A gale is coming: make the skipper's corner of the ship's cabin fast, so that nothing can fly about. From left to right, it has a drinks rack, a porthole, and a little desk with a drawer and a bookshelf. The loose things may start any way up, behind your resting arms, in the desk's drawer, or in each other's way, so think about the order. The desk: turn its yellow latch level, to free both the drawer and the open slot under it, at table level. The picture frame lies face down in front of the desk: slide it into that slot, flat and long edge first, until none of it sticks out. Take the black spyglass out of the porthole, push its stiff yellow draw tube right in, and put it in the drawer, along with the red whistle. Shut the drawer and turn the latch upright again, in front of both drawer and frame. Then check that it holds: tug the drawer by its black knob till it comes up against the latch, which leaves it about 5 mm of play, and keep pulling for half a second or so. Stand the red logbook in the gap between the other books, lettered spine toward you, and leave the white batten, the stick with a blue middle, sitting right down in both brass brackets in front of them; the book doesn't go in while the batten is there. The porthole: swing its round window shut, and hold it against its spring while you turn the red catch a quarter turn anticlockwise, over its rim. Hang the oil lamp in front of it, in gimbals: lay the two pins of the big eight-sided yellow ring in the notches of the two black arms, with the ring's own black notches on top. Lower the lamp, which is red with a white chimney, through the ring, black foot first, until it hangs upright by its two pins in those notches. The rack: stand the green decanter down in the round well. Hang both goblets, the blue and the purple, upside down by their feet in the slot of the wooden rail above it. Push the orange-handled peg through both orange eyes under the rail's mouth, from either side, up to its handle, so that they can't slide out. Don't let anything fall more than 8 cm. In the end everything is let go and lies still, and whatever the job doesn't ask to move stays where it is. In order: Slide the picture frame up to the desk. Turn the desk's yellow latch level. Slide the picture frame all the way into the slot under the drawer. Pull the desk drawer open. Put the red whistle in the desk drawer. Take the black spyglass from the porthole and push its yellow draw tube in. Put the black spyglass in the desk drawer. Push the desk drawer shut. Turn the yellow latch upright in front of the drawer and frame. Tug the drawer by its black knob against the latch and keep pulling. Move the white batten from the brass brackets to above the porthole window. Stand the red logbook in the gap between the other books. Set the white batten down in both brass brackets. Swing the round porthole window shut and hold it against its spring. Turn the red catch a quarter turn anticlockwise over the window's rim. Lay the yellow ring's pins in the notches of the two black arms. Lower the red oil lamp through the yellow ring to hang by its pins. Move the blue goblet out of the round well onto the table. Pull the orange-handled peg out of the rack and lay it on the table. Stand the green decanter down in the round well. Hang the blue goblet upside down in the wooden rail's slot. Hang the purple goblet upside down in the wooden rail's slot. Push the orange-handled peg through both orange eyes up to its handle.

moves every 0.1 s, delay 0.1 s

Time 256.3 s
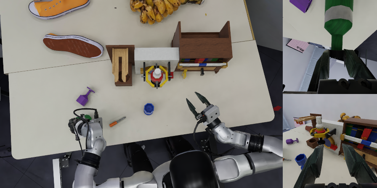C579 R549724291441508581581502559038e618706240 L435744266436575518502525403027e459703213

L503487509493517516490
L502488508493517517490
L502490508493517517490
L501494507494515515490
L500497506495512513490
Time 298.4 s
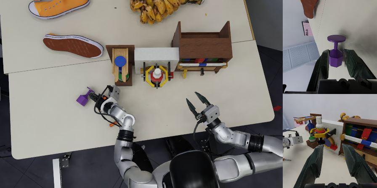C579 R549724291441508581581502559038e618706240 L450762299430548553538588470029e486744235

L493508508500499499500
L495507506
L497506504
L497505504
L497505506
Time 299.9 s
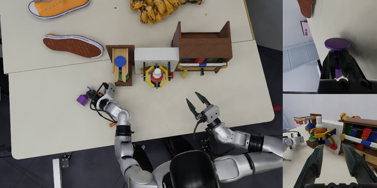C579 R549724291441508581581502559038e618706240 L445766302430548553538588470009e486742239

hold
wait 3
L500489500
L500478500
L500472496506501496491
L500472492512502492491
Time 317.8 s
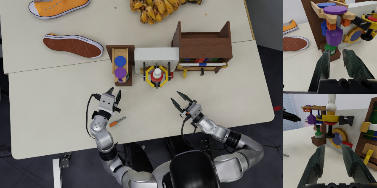C579 R535745295429495570570498571032e607737241 L476734297534533588592506462025e476742226

R470528494500501503500 L502518482489508507500
R469526494500502504500 L501519482488509508500
R466523494501503505500 L501520481487509509500
R473516495501502504500 L500517485489507507500
R486508496 L500518484488508508500
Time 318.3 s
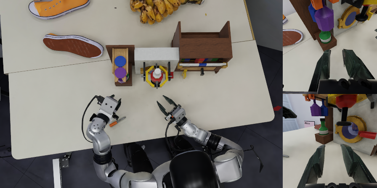C579 R522757293432491573573504569032e593748240 L476740291539551577585511449025e470737221

R495501497 L499519482486509510500
R495497496 L498521479484510512500
R496497497 L498521479484510512500
R495497497 L496519479484510512500
R495496497 L495517480484510512500
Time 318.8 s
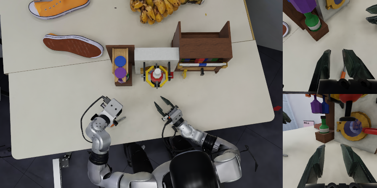C579 R520759293433491573573504568032e590749239 L478746284540571558574512434025e465730219

R497497497 L494516479484510513500
R498498498 L493516479485509513500
R498497499 L492515479485509512500
R499498499 L493513481487508511500
L493509485490506509500
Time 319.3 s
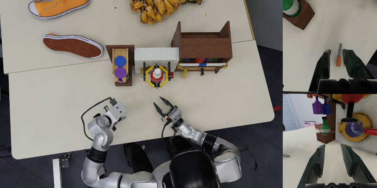C579 R520758292432490573573504569032e590749240 L477752277533588533559508420025e461723220

L493509489492503507500e496486500
L494508492494503505500e497487500
L496509493495502503500
L496509494496501503500
L494507495496501504500
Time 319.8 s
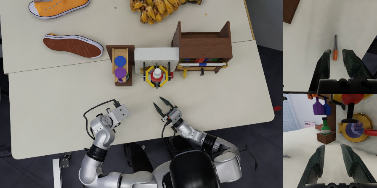C579 R519758292432490572572504569032e590749240 L477756273528594521551504414025e460718221

L493506495496501504500
L493504497497500504500
L493502498499498502500
L494500500
L494499500e499495498
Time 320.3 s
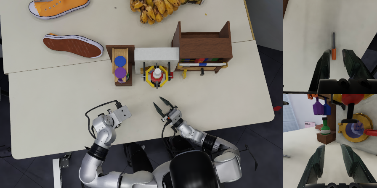C579 R519758292432490572572504569032e590749240 L477758272525596516548502412025e460718221

L495498501e499494499
L496499500
L497500500
L497499500
L498499500
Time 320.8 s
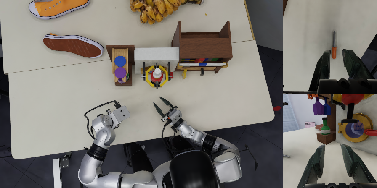C579 R519758292432490572572504569032e590749240 L476758272524596516549502413025e460717221

hold
hold
hold
L503509502
L505516503500501500500
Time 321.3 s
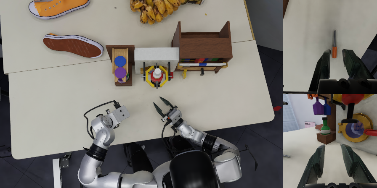C579 R519758292432490572572504569032e590749240 L475758272524596517550503413025e460717221

L505519503
L502517502
L502514502
L502512502
L502511502
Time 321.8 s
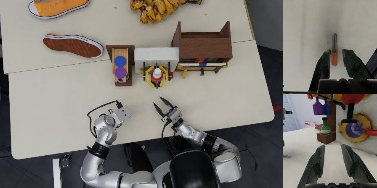C579 R519758292432490572573504569032e590749240 L477764273525595517550502413025e461720222

L501508501
L502508501
L502508501
L503509501
L502507501
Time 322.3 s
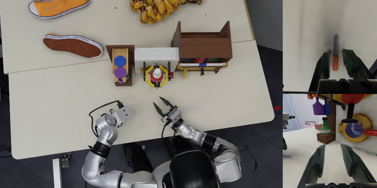C579 R519758292432490572573504569032e590749240 L478768274525596517550502413025e462722223

L502505501
L501503500
L501502500500501501475
L501501500500501501475
L501501500500501501488
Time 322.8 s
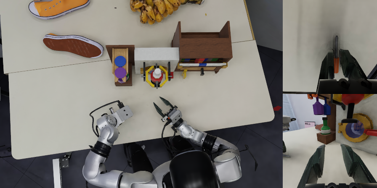C579 R519758292432490572573504569032e590749240 L478769274524596517550502413009e462723223

hold
hold
hold
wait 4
L500489500
R500500501 L500477500
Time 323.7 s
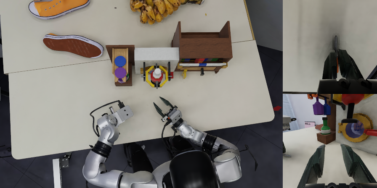C579 R519758292432490572573504569032e590749240 L478769274523596517549503413005e462723223

R500500501 L505472505502499493496
R500501500 L510472509504497486496
R500501501 L512478513505496480496
L512483514506495479496
L512486514508495478496
